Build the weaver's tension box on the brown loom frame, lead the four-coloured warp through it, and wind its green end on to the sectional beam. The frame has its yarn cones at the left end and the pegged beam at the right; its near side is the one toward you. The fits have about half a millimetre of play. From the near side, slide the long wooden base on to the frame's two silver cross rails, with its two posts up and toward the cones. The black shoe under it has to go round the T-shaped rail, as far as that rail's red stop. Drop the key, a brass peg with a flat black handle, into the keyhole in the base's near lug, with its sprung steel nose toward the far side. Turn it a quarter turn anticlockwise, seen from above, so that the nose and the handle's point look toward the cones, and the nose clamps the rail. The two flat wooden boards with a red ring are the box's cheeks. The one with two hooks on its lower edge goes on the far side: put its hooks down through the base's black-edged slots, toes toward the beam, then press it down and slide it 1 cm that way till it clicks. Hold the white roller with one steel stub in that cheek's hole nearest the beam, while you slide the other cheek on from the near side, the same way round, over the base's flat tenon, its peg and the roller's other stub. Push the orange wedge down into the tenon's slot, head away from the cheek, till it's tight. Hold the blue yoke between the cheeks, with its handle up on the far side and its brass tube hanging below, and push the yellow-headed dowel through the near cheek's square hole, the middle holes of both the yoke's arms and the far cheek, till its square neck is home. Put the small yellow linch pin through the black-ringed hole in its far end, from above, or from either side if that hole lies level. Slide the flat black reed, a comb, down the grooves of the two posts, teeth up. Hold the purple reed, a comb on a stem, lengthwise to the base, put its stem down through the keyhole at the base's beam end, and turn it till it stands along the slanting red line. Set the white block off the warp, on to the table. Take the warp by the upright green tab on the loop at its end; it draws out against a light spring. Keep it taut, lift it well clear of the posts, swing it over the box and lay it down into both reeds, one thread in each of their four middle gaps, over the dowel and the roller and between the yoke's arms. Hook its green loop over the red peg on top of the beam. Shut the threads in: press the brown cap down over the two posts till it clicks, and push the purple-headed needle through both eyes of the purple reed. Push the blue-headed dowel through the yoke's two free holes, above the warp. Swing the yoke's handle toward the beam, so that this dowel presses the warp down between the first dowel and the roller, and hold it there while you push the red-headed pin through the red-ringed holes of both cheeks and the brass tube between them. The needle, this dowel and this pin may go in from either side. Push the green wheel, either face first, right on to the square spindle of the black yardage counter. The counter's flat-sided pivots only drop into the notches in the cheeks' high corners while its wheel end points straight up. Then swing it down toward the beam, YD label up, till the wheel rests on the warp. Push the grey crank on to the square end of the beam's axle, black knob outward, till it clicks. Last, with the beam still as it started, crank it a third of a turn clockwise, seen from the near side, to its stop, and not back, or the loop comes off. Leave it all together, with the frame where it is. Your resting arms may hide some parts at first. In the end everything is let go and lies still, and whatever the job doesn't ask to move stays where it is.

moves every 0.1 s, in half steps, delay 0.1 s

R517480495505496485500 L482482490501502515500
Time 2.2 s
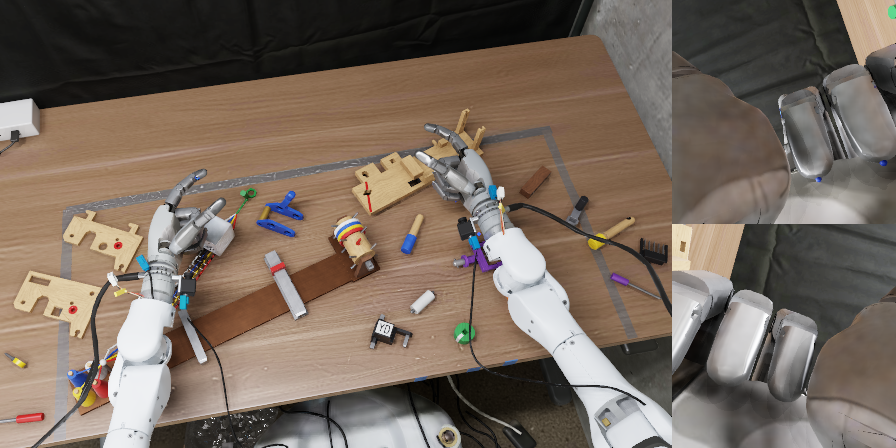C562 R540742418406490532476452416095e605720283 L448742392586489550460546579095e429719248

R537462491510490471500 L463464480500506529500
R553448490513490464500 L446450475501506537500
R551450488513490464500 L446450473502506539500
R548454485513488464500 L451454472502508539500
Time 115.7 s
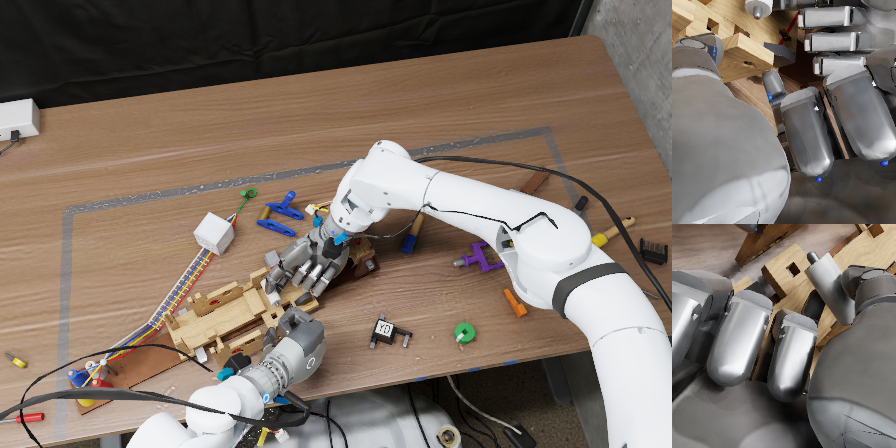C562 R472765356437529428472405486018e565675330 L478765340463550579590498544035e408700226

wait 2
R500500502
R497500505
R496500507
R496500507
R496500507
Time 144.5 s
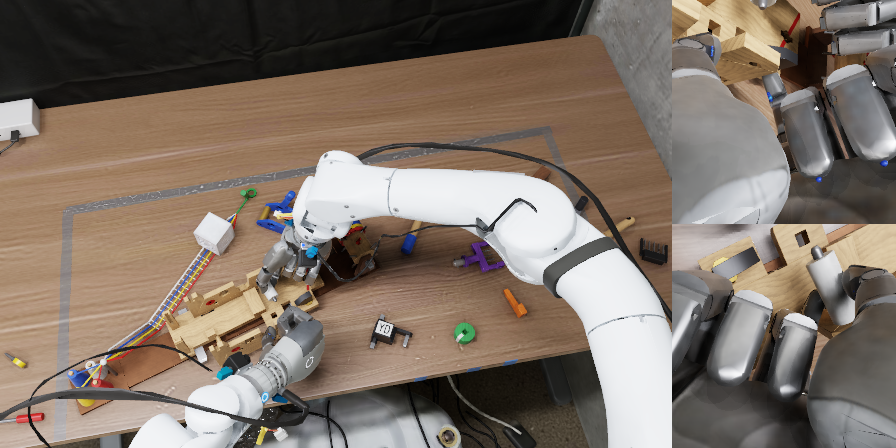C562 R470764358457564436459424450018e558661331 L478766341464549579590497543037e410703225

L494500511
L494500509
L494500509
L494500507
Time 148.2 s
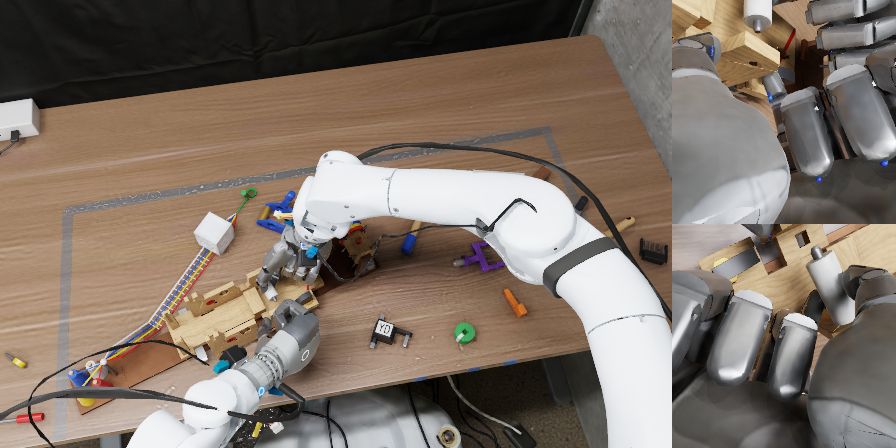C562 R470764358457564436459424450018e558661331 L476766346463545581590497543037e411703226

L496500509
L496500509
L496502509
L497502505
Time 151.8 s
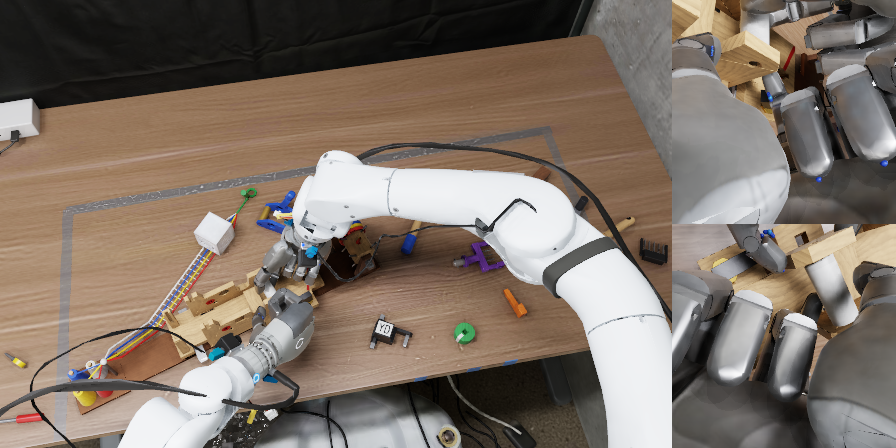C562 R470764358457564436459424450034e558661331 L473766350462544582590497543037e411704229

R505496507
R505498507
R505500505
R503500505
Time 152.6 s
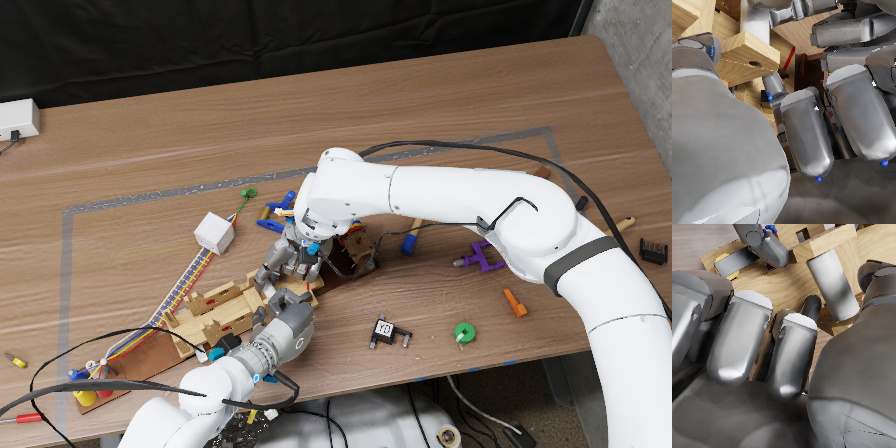C562 R470764359457564436460424450035e558661332 L473766350462544582590497543037e411704229

L500500500500500500514
L500500500500500500511
L502500498500500500520
L503498496500500500514
L506498493500502500507
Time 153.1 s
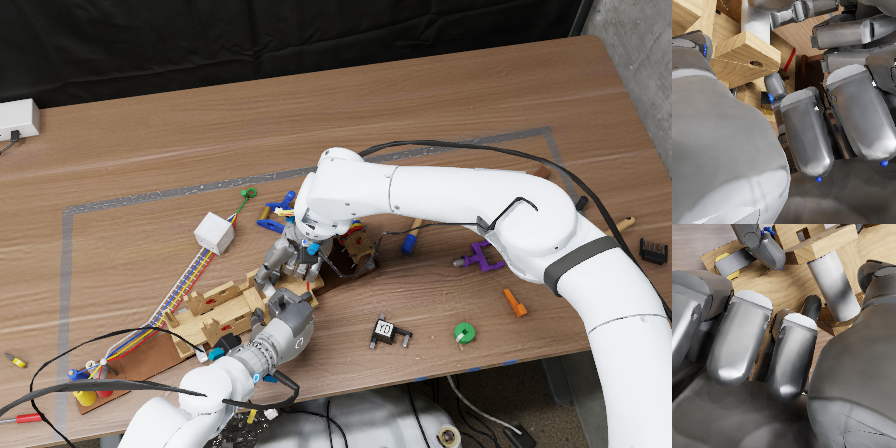C562 R470764359457564436460424450035e558661332 L473766351462543582590497543052e411704228

L504498491
L503498495
L503498496
hold
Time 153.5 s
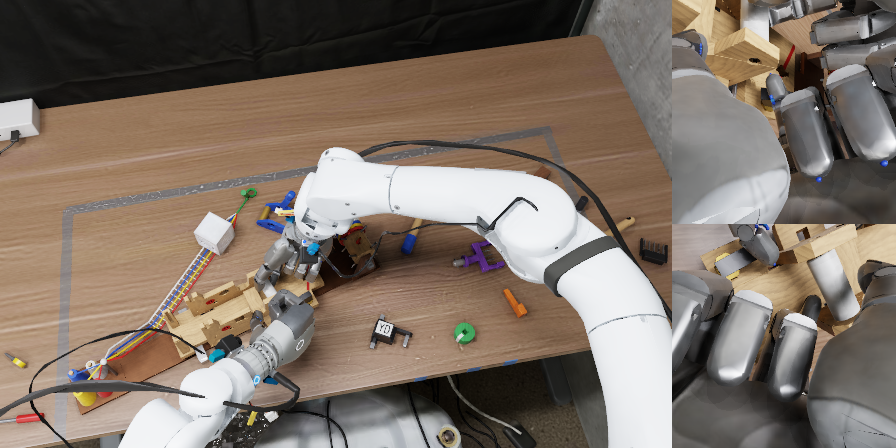C562 R470764359457564436460424450035e558659332 L473765350462543582590498543054e411704228

L502498498
hold
L502498498
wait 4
R511480518
R519458538
R511440555
R497434555
R488434549
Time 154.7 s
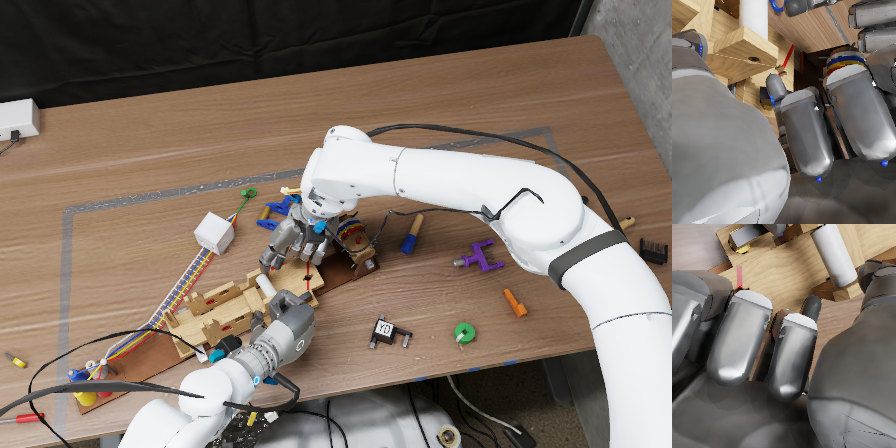C562 R473754367458564436460423450035e557655331 L474765350463543582590498543054e411704228

R486436548
R488436551
R488436551
R494460531
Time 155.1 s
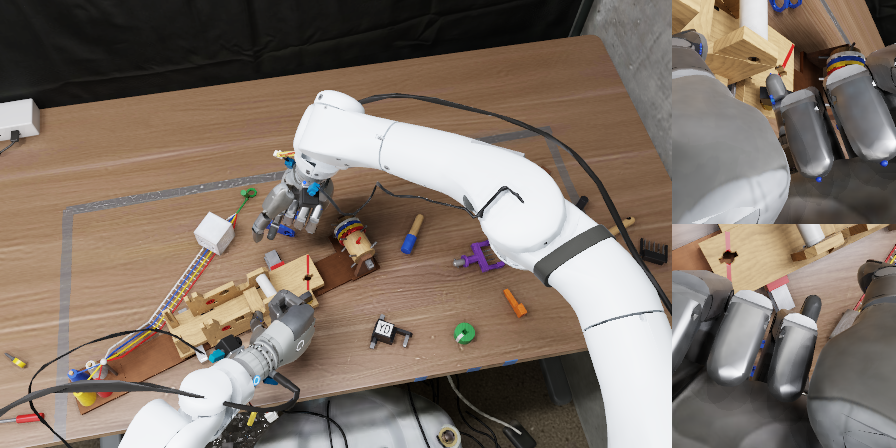C562 R470742376458564435460423451035e550650330 L474765350463543582590498543054e411704228

R497486514
hold
R496500497
R496500497
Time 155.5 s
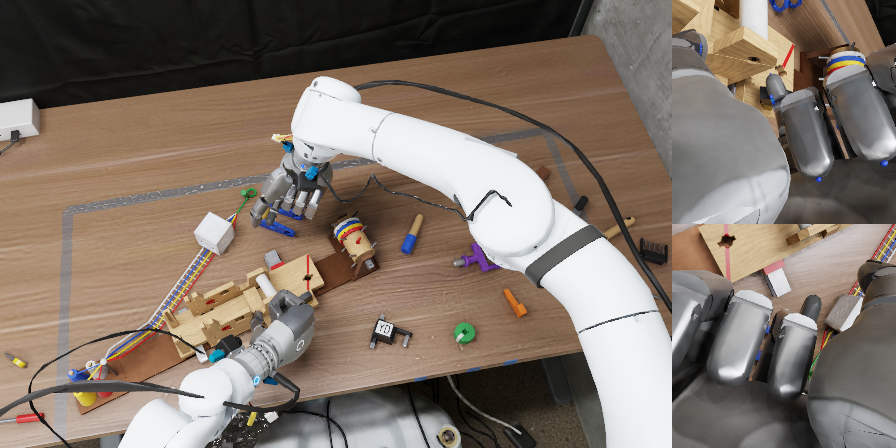C562 R470740378457565437459424450035e548649328 L474765350463543582590498543054e411704228

R496500497
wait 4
R496504499e500504500
R490510498499498504500e505512503
R481518494498496512500e515522507
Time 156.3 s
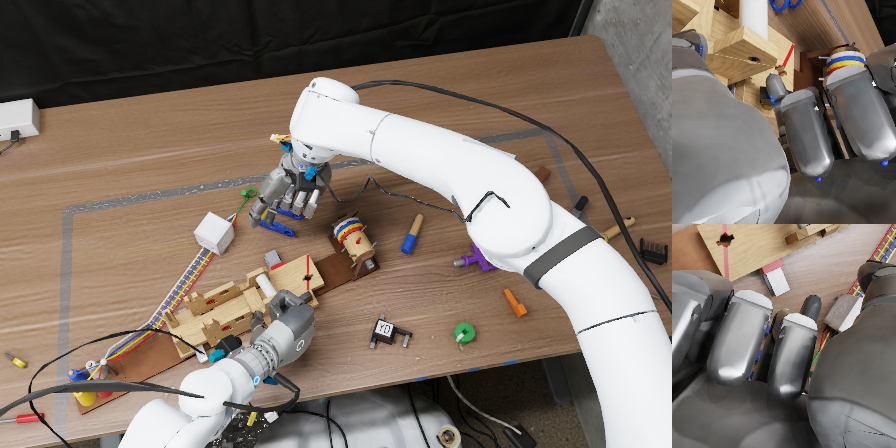C562 R469740378458565437460424449035e548650329 L474765350463543582590498543054e411704228

R471524494498496518500e525532509
R468532498500496522500e531544510
R462532498500496529500e537556510
R462532507502498531500e543568509
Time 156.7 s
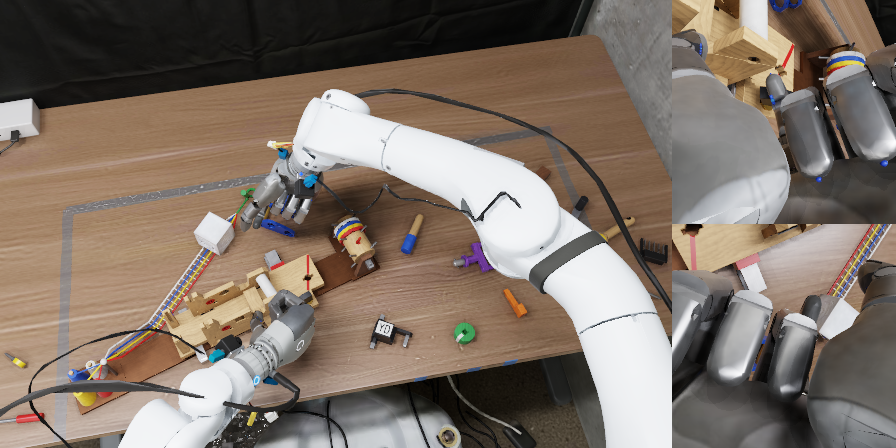C562 R463745379451559436474419447035e553658330 L474765350463543582590498543054e411704228

R464528515503502535500e548578504
R470522527506506540500e557584499
R489518545510510541500e567590493
R514512564514516542500e575596485
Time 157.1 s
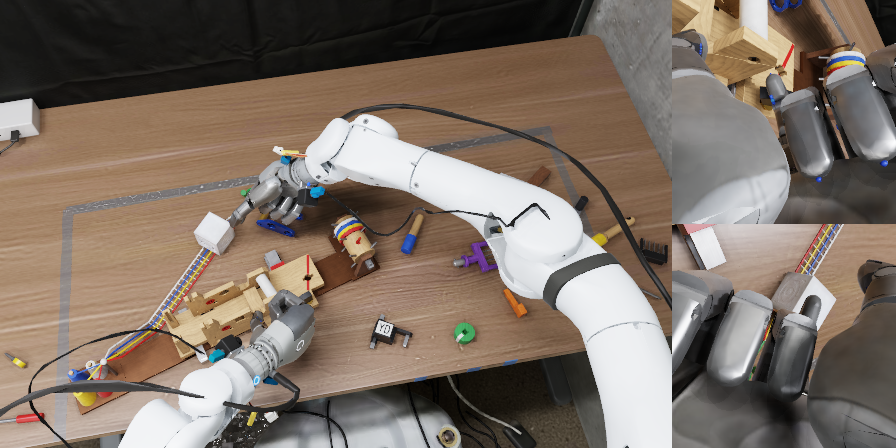C562 R458749386436549441493420440035e564673330 L474765350463543582590498543054e411704228

R543506582520520541500e583598474
R579504596525526538500e591596463
R617502605530530533500e597592452
R658502608536534526500e602586441
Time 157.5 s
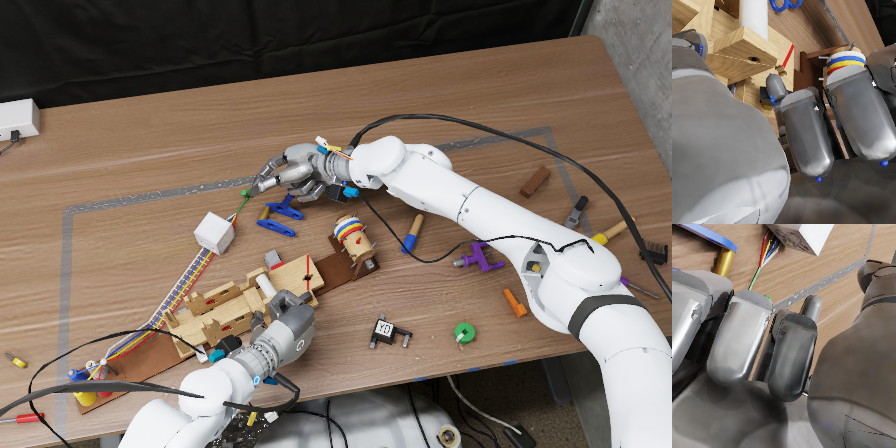C562 R471748405418541461502434425035e581690323 L474765350463543582590498543054e411704228

R695498603541536519500e606576430
R723492586545534509500e608564420
R742484563549532500500e607552414
R749470540551528490500e607536407
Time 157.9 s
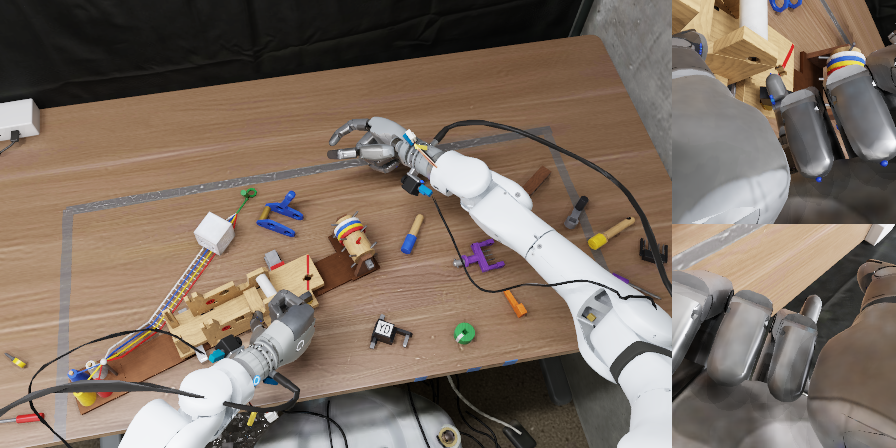C562 R512745424410543494488463408035e601702310 L474765350463543582590498543054e411704228

R744458513553522482500e603520407
R727446487551516478500e599504406
R699438463551508472500e592490410
R666432446548502465500e585478415
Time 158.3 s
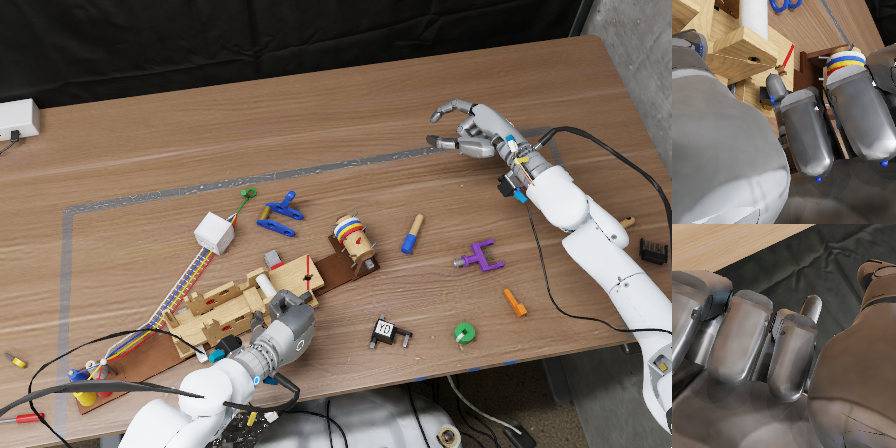C562 R555734422419554522476503403035e620704293 L474765350463543582590498543054e411704228

R632430435544494462500e577466424
R599432426541488461500e566458434
R571440423535484460500e557454442
R544450423528480463500e549452451
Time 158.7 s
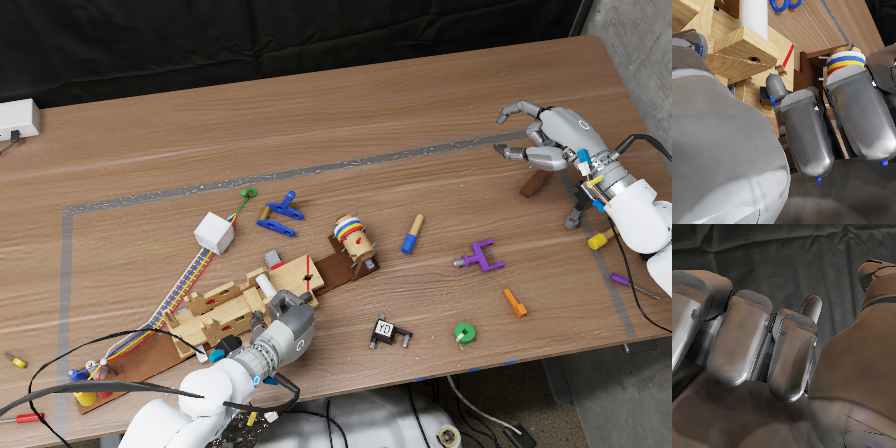C562 R575721408434567533490537407035e633697280 L474765350463543582590498543054e411704228

R525458428525478466500e539454461
R514468433520478469500e531456469
R506478442516480473500e525462477
R501484453513484478500e518468481
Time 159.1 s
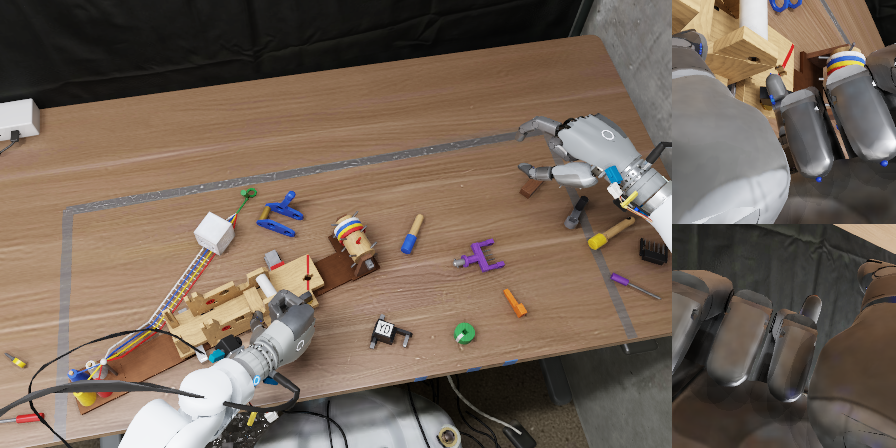C562 R578715395444576534514549414035e640689274 L474765350463543582590498543054e411704228

R499488465507488485500e513476486
R498492479504492491500e507484493
R500496492503498495500e503492496
hold
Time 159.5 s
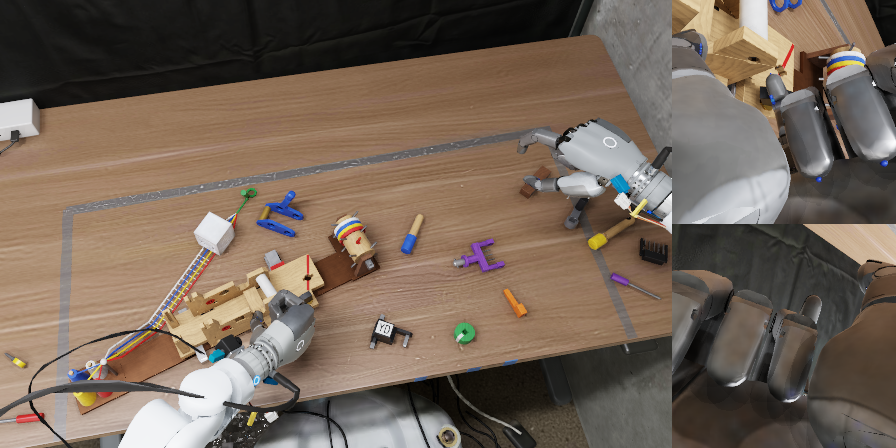C562 R578714390448578534523551417035e642686272 L474765350463543582590498543054e411704228

hold
hold
hold
hold
hold
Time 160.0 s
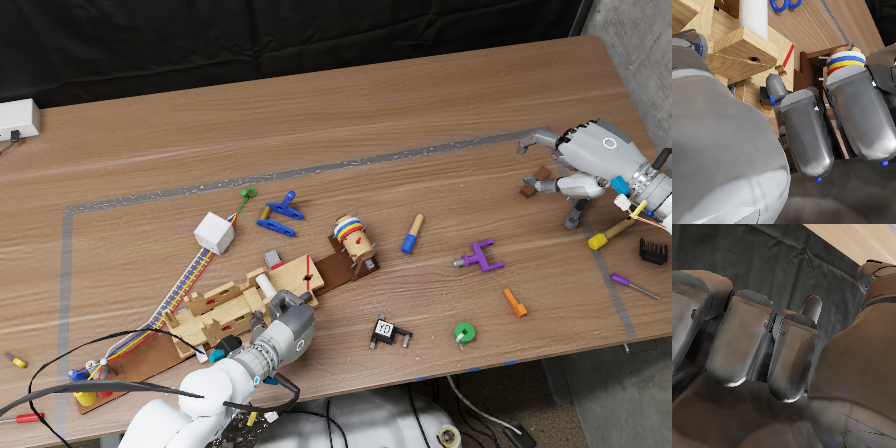C562 R578714390448578534523551417035e642685271 L474765350463543582590498543054e411704228

hold
hold
R478510485500498500523 L510490480
R457522469500498500523 L521478457
R443528458498498502511 L515470468489500494505
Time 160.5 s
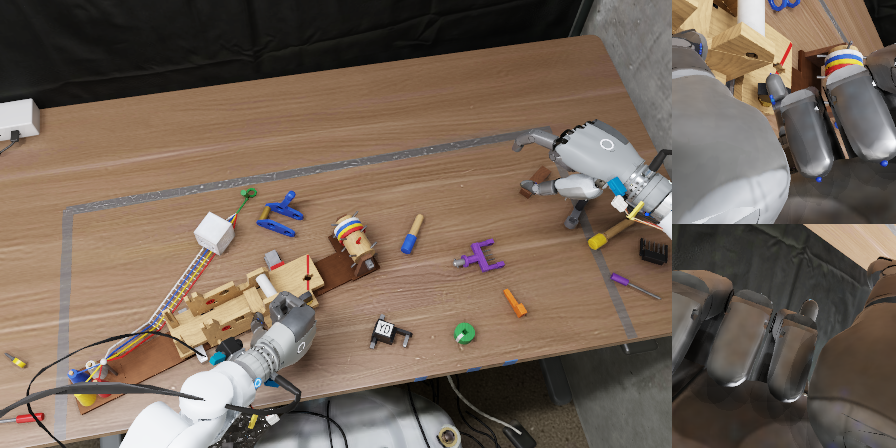C562 R574715388449578535523552418055e642687269 L475763346462543582590497543054e410702228

R442530454 L502468490480500490505
R448528457 L485458515485498495500
R446528456 L474452540485498495500
R443528458 L469454553481500492500
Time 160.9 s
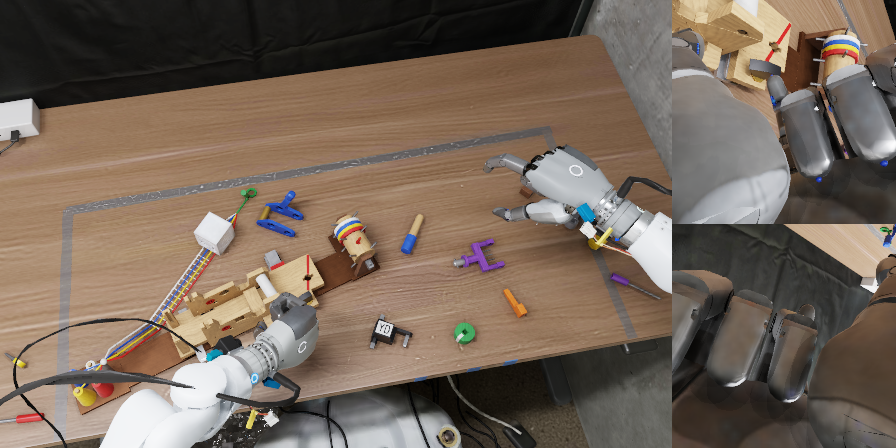C562 R564721380448579534523551417057e641691263 L476759343467560573590498543058e408700232

R445526458 L462450566487498493500
R453524462 L462464566485498493500
R460520467 L470482555484500491500
R466518475 L473488552487498493500
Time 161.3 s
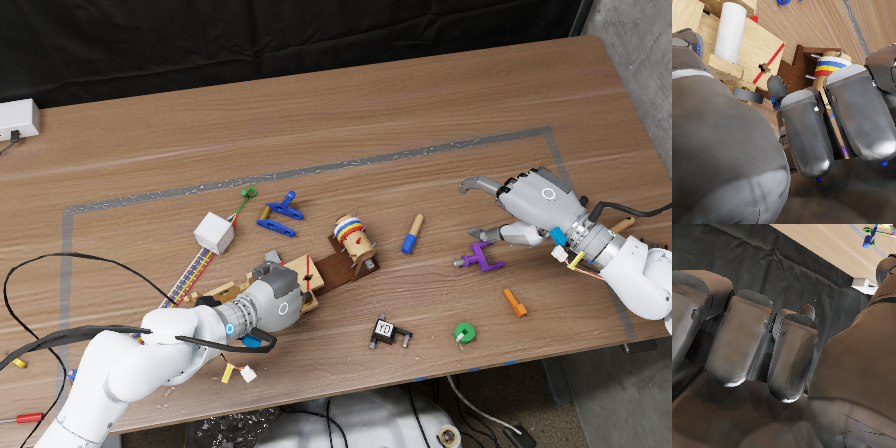C562 R555725373448578534523551417057e641694258 L470753354471570565590498543058e408699244

R475512481 L483492535491498496500
R488508489 L491502523495500497500
R495504495 L497512516
L496518509496500499500
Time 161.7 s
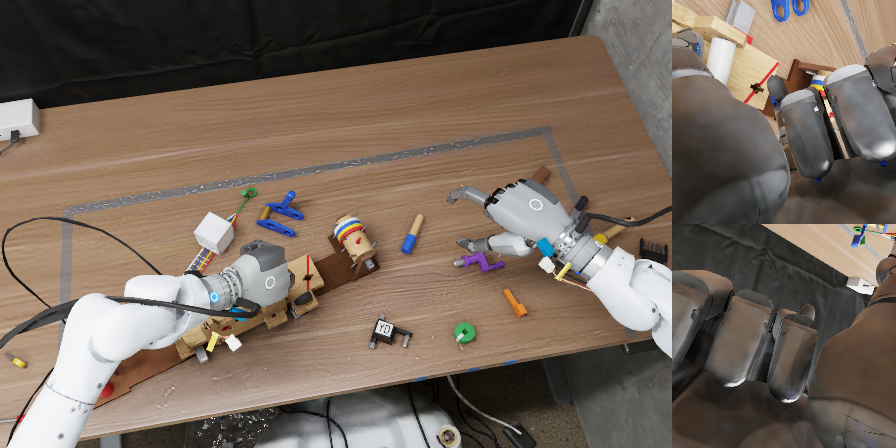C562 R552726371448578534523551417057e640695257 L467753359472574561590498544058e408699251

L500516508
L498514508
L498514508
L498514508498500498500
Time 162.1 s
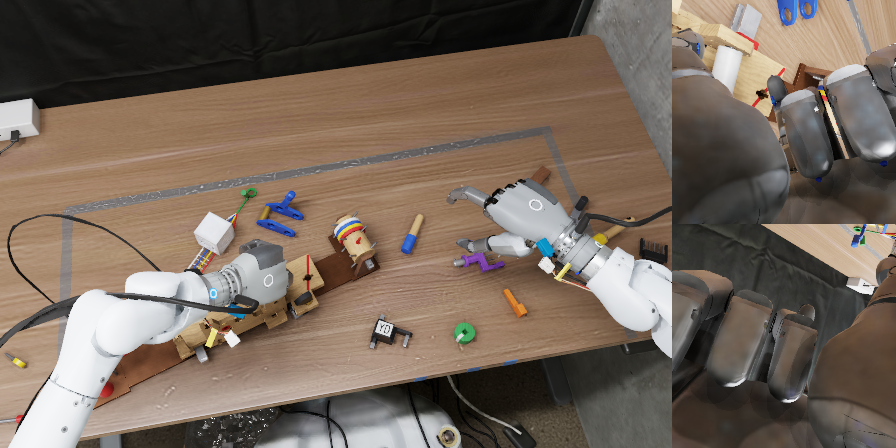C562 R552726371448578534523551417057e640695256 L466756360472575560590498544058e409699252

L501508506
L501502504
hold
hold
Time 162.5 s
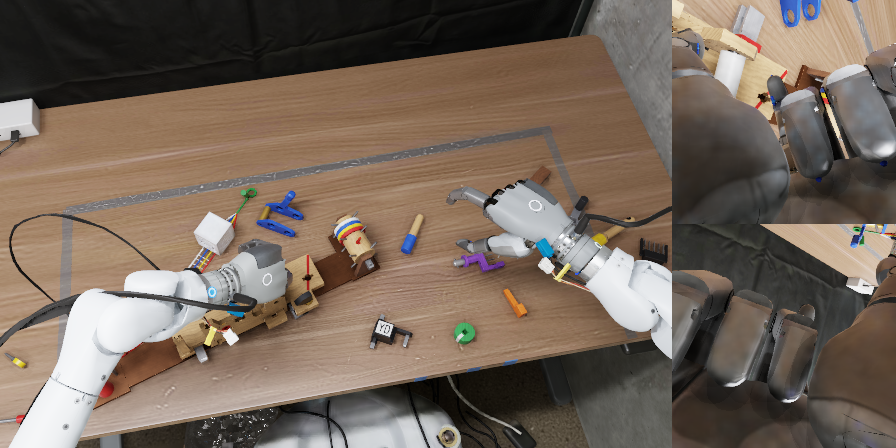C562 R551726371448578534523551417057e640695256 L466757361473576560590497544058e409700253

hold
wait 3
L499512506500500500495
L498520510500500500495
L499516506
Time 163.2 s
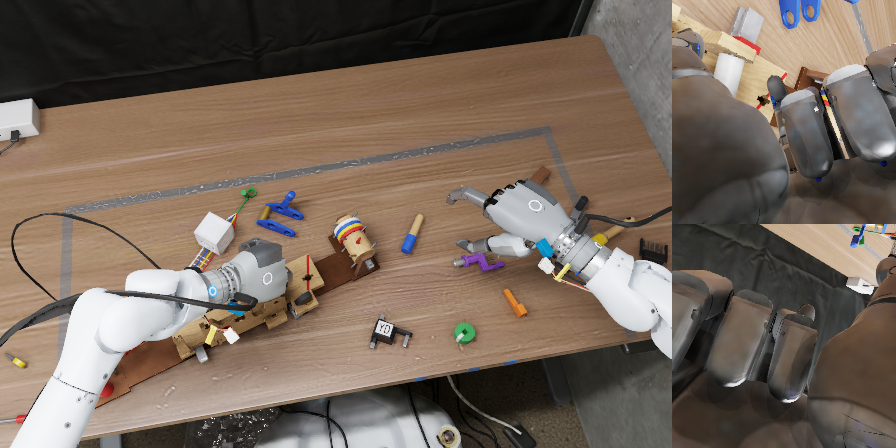C562 R551726371448578534523551417057e640695256 L466759362473575560590498544057e410700253

L499512504
L499512506
L499514506
L499514506
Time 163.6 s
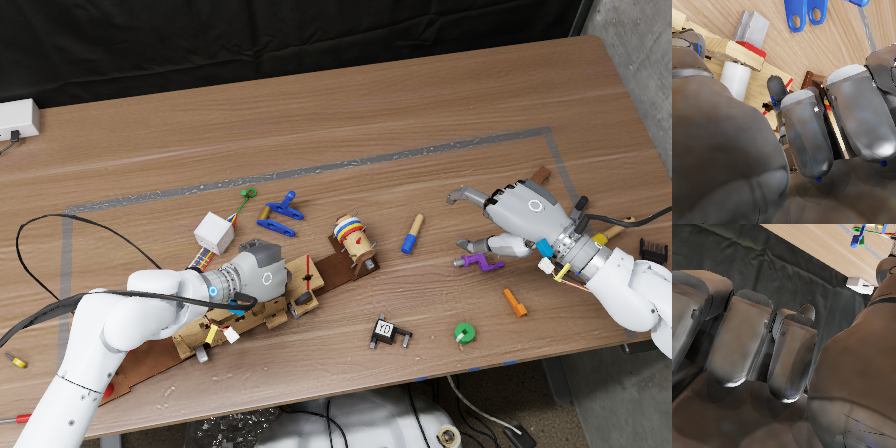C562 R551726371448578534523551417057e640695256 L465762363473576560590498544056e410701254

L499510504
L500508502500500500491
L497506504500500500491
L499504504
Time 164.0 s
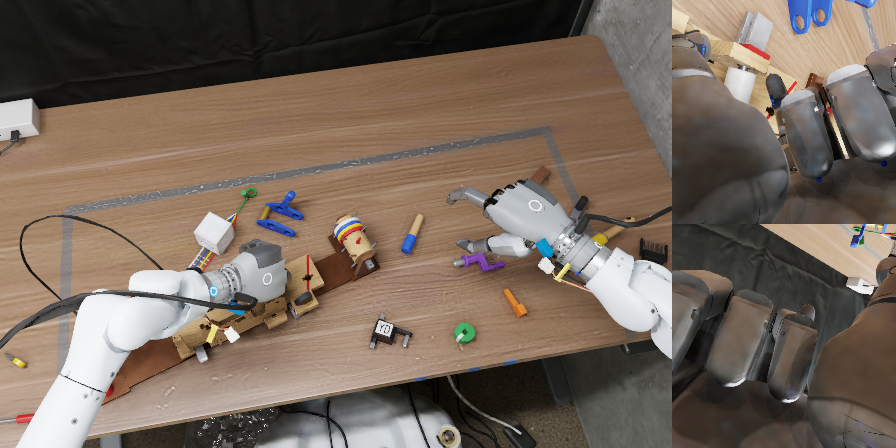C562 R551726371448578534523551417057e640695256 L465764364473576560590498544047e411701254

L500504502
L500502502500500500460
L498502502500500500460
L500498502500500500467
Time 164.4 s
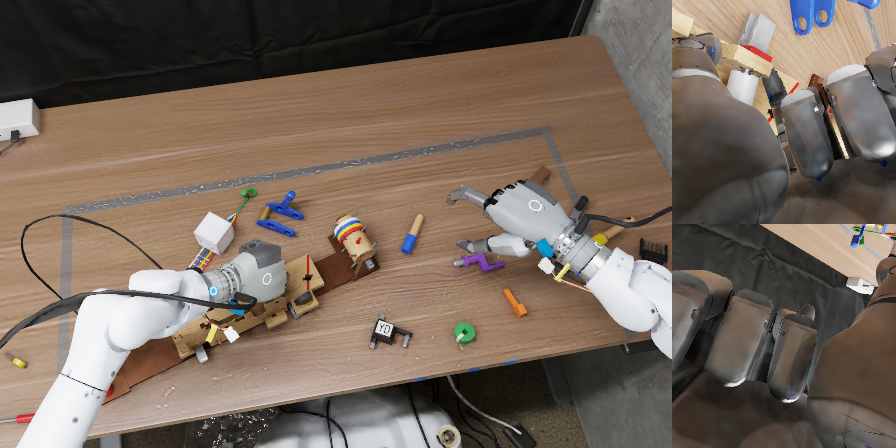C562 R551726371448578534523551417057e640695256 L465764364473576560590498544036e411701254

L500498502500500500467
L502500500500500500467
L502500500
L500498502
L500500502
L502500500
L502500498
L505500497
L507500497
L507500495502502498490
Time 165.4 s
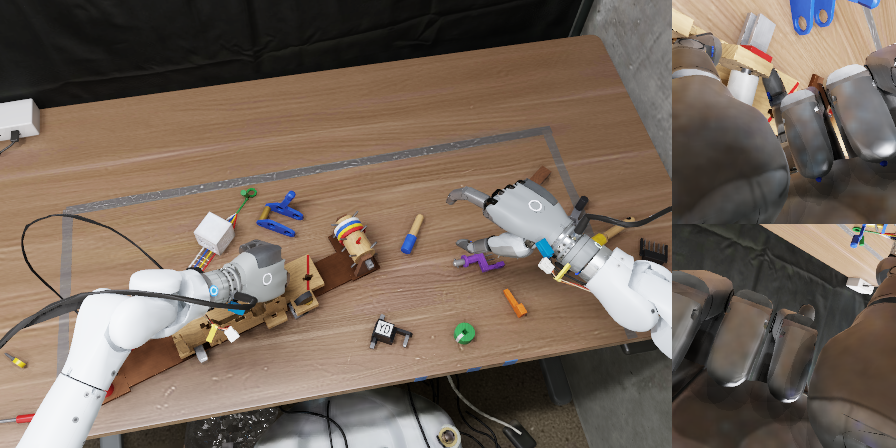C562 R551726371448578534523551417057e640695256 L465764364473576560590498544036e411701254

L507500495
L507500495
L507500495
L507500497
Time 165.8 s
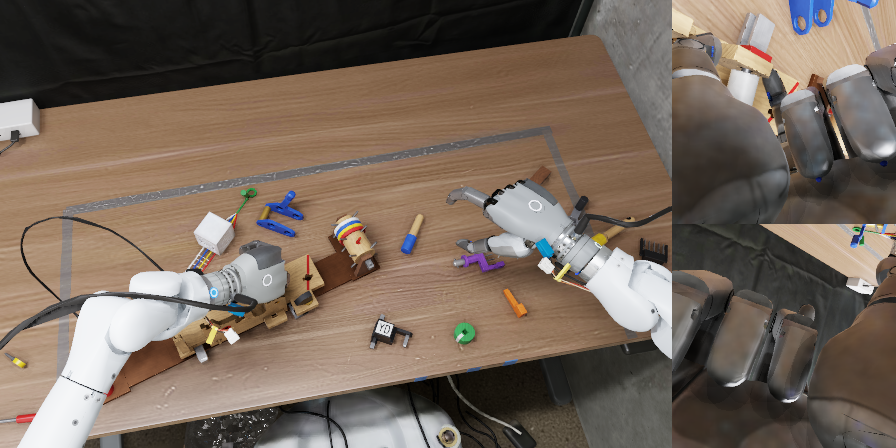C562 R551726371448578534523551417057e640695256 L465764364473575560590497543036e411701254

L507500497
L507500495
L507500495
L507500497
L507500497
L507500497
L507498497501500496490
L507498497
L507498497
L505498497
L505498497
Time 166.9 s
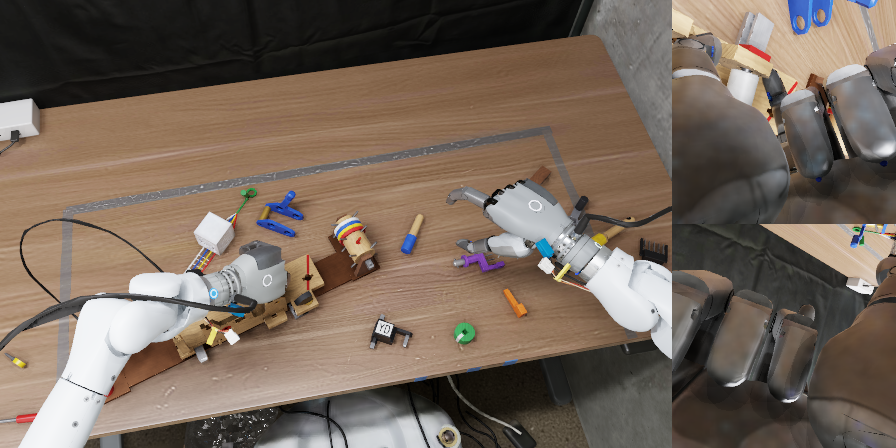C562 R551726371448578534523551417057e640695256 L465764363474575561590496544036e411701253

L505498497
L504498499
L502500498
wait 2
L504500501
L506500501
L505500503
L505500503
L507500504502500500490
L507500504
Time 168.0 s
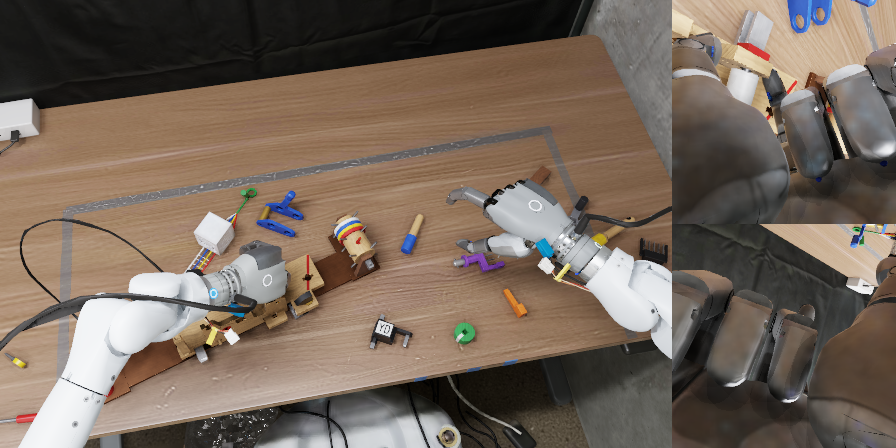C562 R551726371448578534523551417057e640695256 L466764364474575561590496543036e411701253

L505500503
L504500503
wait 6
L502500502
L504498503
L504498503
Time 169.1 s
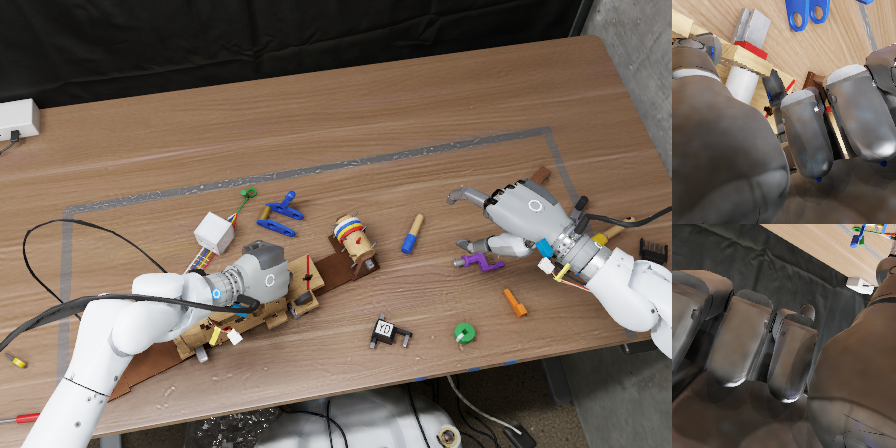C562 R551726371448578534523551417057e640695256 L466764364474575561590496543036e411702253

L504498503
L504498503
L504498503
L504498503
L504498503
L504498503
L504498503
L504498503
L502500502500500500514
L502500500500500500512
L502498500500500500521
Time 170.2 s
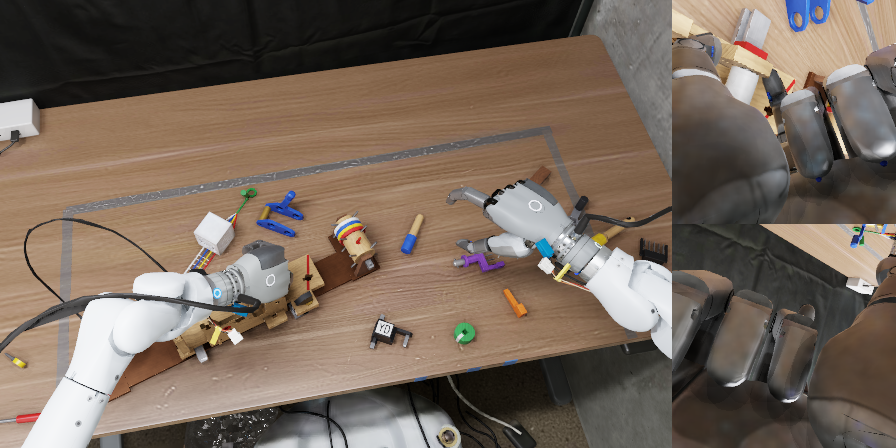C562 R551726371448578534523551417057e640695256 L467764364474574561590496543041e411702254

L500498498500500500515
L496498497500500502506
L489498496
L486500499
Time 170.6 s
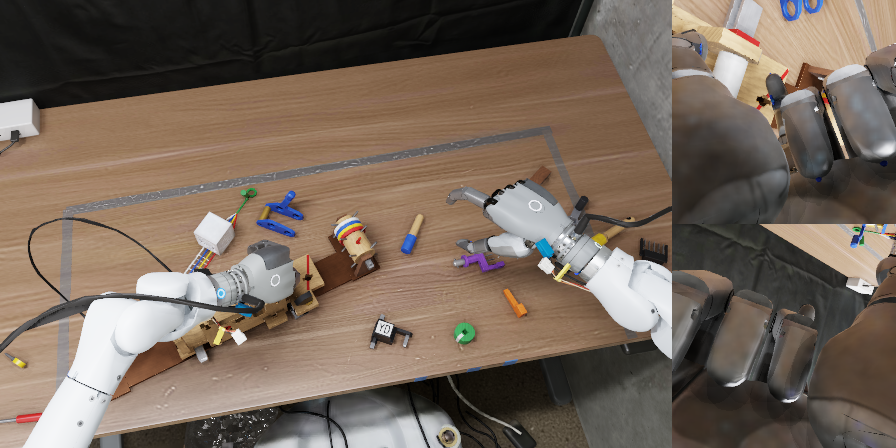C562 R551726371448578534523551417057e640695256 L470763363476575562591495542053e412702254

L481504502
L481504502
L481504502
L481504502
L485504501
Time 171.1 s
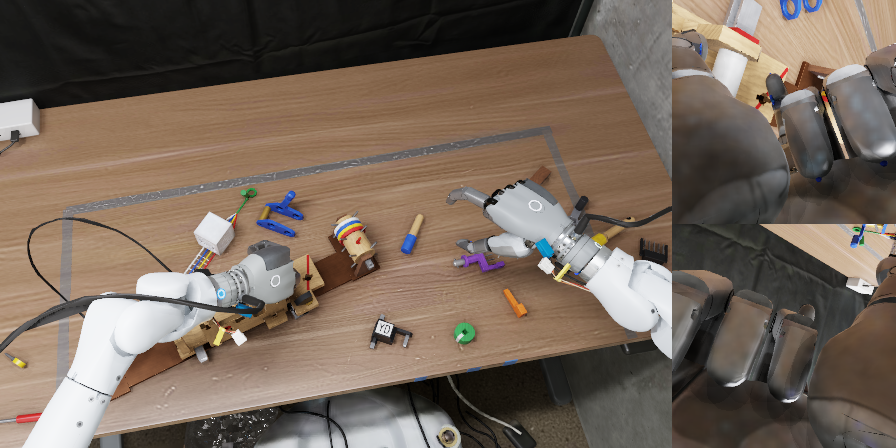C562 R551726371448578534523551417057e640695256 L469763363475575562591496542053e411702254

L492502500
L496502501
hold
hold
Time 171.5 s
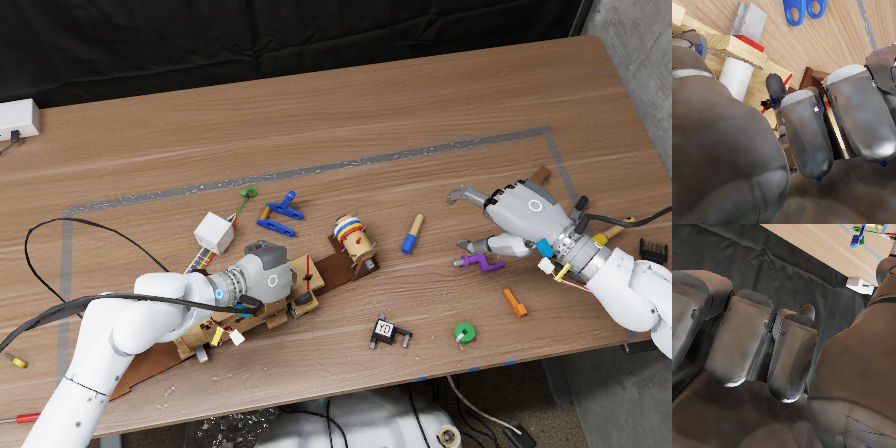C562 R551726371448578534523551417057e640695256 L467763363474575561590496543054e411702253

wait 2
L508478483500498498500
L513458466499496496500
L508454463499490484500
L498460469498482471500
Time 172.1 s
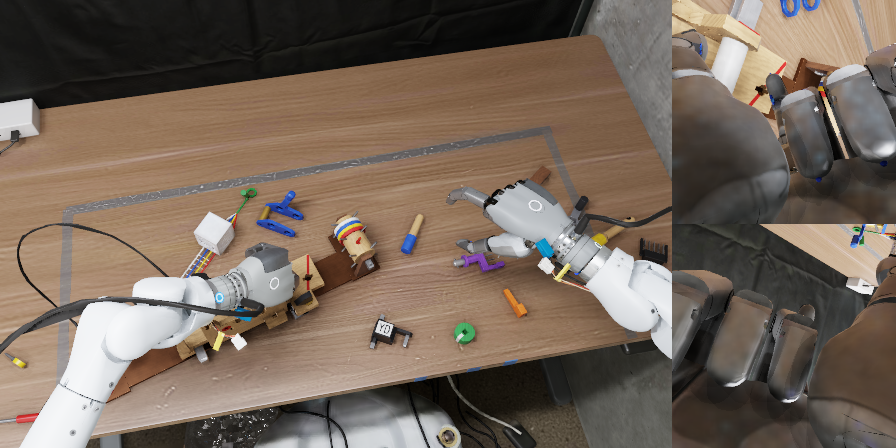C562 R551726371448578534523551417057e640695256 L470757359477577560588491546054e410701248

L481470472496478469500
L473472474496478469500
L462472476496476469500
L455472479496476469500
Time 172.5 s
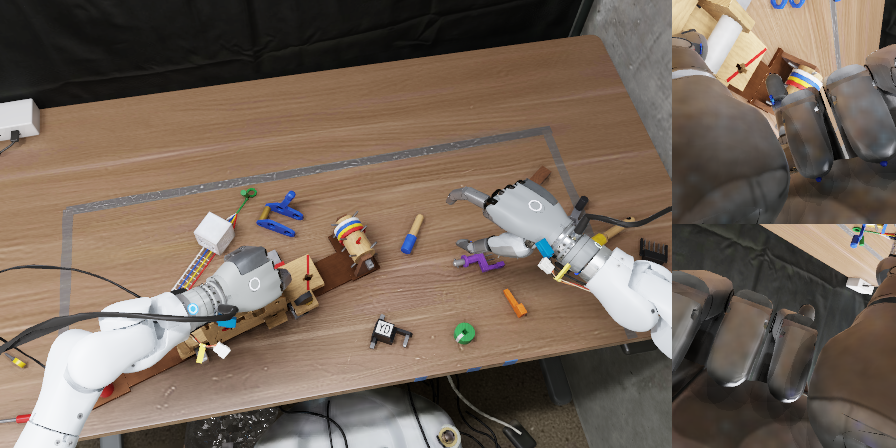C562 R551726371448578534523551417057e640695256 L466750354487582555576473559054e408700237

L445476479496478469500
L440476482497478467500
L432478482494476468500
L430478484494476468500e497484453
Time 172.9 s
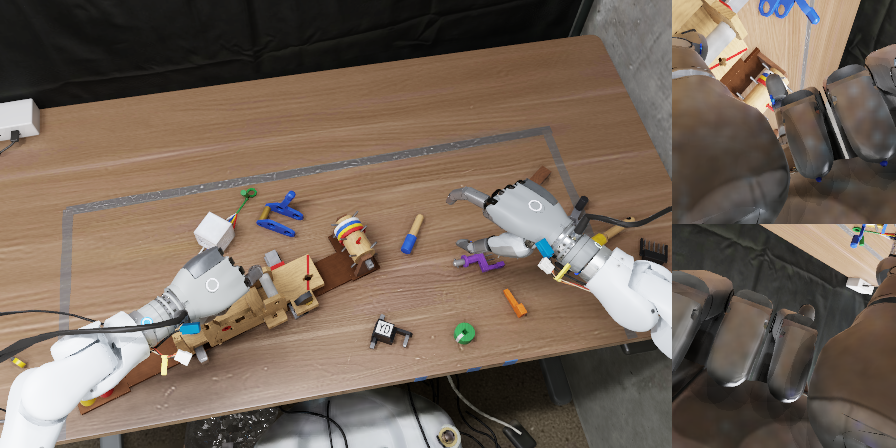C562 R551726371448578534523551417057e640695256 L456743350499586551558458570054e407698226

L426478485496478469500
L423480486496478469500
L449490490496486481500
L451488490498486481500
